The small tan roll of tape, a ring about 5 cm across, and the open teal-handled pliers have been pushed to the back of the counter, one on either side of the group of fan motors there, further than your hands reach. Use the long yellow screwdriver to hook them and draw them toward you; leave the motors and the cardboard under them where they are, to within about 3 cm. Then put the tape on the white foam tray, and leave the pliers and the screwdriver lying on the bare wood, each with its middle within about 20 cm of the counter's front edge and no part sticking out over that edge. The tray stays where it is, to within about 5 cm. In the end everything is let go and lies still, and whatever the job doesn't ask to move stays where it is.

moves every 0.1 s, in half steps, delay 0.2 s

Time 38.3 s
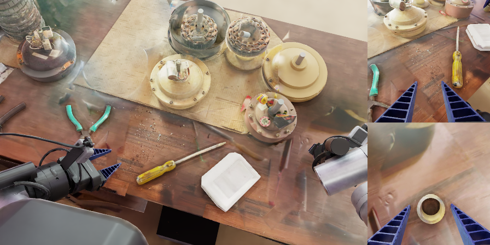C569 R603740315530588536575501434076e576633242 L452725316567554551563496422045e372681225

R502500499498500499460 L413470565492476509500
R501500498498500499460 L413468567492476509500
R500498500500500500460 L413468565492476509500
R501498502500500500460 L413470565492474509500
R502498501500500500460 L412472563490474509500
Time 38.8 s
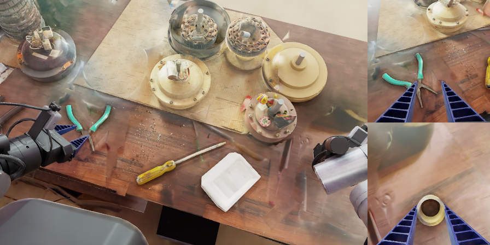C569 R603741315531589535575500434047e576634243 L429718332550564559579495438045e369680233

R502498501500500500460 L413472565490476509500
L411472565492476509500
L412472563492476509500
L422476556492478509500
L431478551491480507500
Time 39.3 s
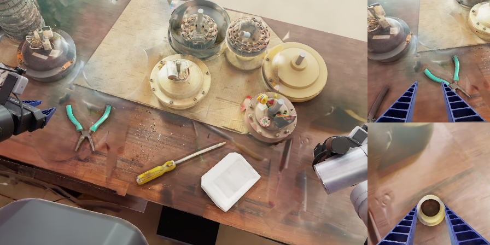C569 R604741315531589535575500434047e576634243 L407711348531572562591498458045e365676247

L452484535493486504500
L471490523497492503500
L488498508
L494500502
hold
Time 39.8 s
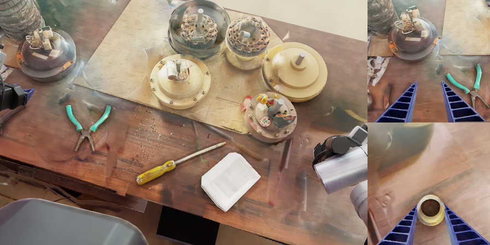C569 R604741315531589535575500434047e576634243 L394707358519576562595500470045e364672258

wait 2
R500482500
R500462500
R489434497502498499490
R472418496
R429444491500490500490
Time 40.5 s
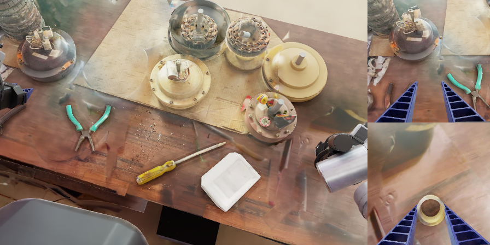C569 R603736315531589534575499434047e577631241 L394707358519577561595500470045e364672258

R394476487500484500490
R375498478501482502490
R380502474501484502490
R380506472499484502490e501520496
R380508472498482501490e497530503
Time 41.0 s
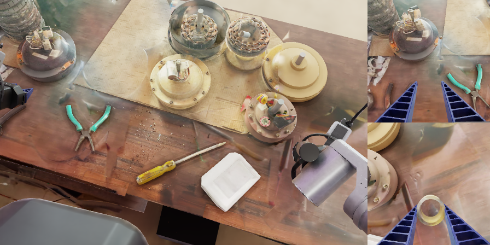C569 R582726312528588539581500442047e580623237 L394707358519577561595500470045e364672258

R377506477499484502490
R375504478499484502490
R379504479501484502490
R382504480501484502490
R403504480498486501490
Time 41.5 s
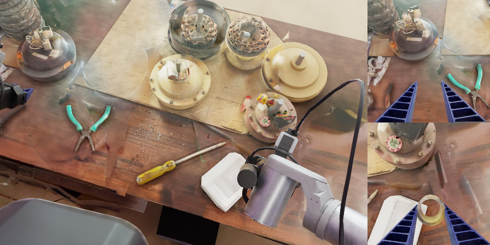C569 R552727306522588541588500453047e578629240 L394707358519577561595500470045e364672258

R418502484500488500490e479542521
R449502488500492500490e486534510
R464504490
R489500497
R494500500
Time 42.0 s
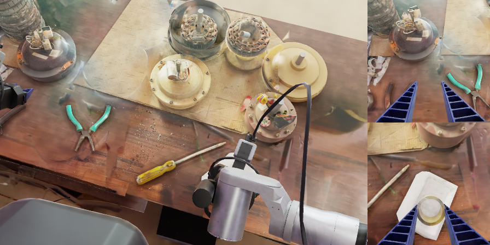C569 R532728302518589543593500462047e573637246 L394707358519577561595500470045e364672258

hold
hold
R500512500
R500526500
R501534496
R502532493
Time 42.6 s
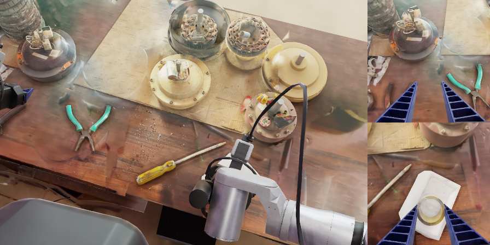C569 R531729303518588544593500463047e572639247 L394707358519577561595500470045e364672258

R501522496
R501516496
R499508498500500500526
R501506496500500500526
R501504496500500500522
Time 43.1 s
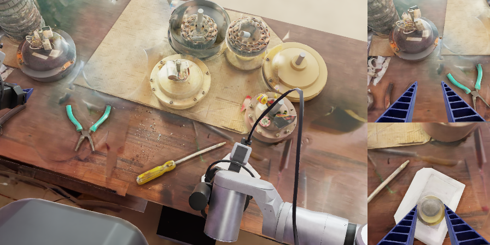C569 R531735303518588543593500462048e571642247 L394707358519577561595500470045e364672258

R501502496498500501505
R501502496
hold
hold
hold
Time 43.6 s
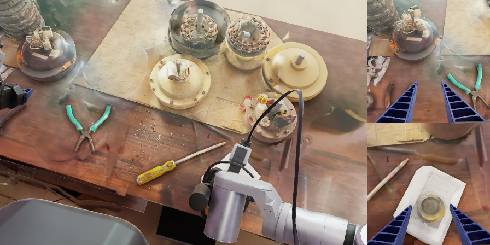C569 R531735302517589543593500463071e571642247 L394707358519577561595500470045e364672258

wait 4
R498478494
R495456491
R490422486
R487400483
R484390482
R485390484e512456492
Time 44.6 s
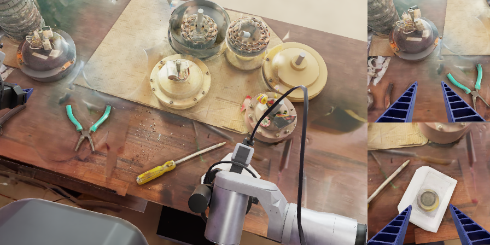C569 R531725299518589542593499462071e573637246 L394707358519577561595500470046e364672258

R490432493e506480492
R494476502
hold
hold
hold
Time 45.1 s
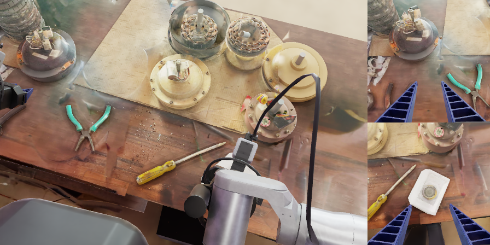C569 R529708296518589543593500462071e576629245 L394707358519577561595500470046e364672258

hold
hold
hold
hold
hold
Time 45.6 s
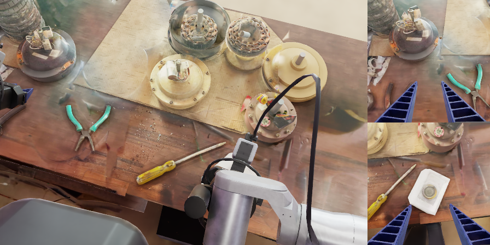C569 R529708296517589543593500463071e576629245 L394707358519577561595500470046e364672258

hold
hold
hold
hold
hold
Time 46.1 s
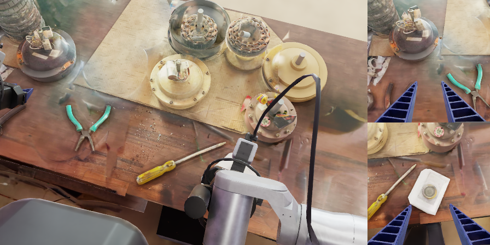C569 R529708296517589543593500463071e576629245 L394707358519577561595500470046e364672258

hold
hold
hold
hold
hold
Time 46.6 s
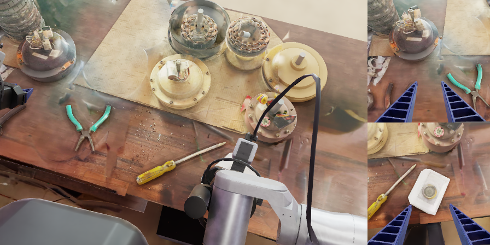C569 R529708296517589543593500463071e576629245 L394707358519577561595500470046e364672258

done
